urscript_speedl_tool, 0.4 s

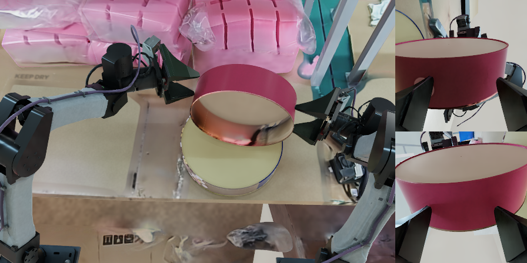R 242 783 456, -87 3 49, -2 99 -11, 87. L -36 719 527, 94 16 30, 19 -98 -8, 87. Camera 987, -2 88 47, 100 3 0

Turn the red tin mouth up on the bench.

speedl(in_tool([-0.011, 0.003, -0.003, 0.00, 0.19, 0.00]), a=5) # right
rq_move(0) # right
speedl(in_tool([0.005, -0.022, -0.014, -0.35, -0.38, 0.18]), a=5) # left
rq_move(0) # left
